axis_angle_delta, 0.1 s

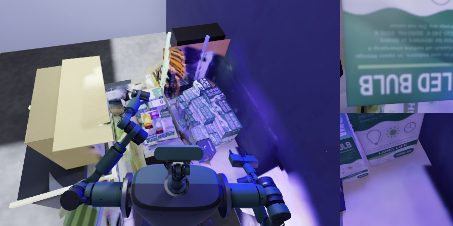R 316 -428 223, 77 -3 -64, -5 -100 -2, 86. L 640 239 274, 35 3 -93, 43 -89 13, 86. Camera -125 41 1369, 54 -2 -84, 1 -100 2

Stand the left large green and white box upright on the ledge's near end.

right position: -0.1 0.2 -0.2; rotation: 0.19 -0.58 0.79 0.1
left position: 0.1 0.1 -0.3; rotation: 0.72 -0.02 0.70 0.3; gripper: 8.6
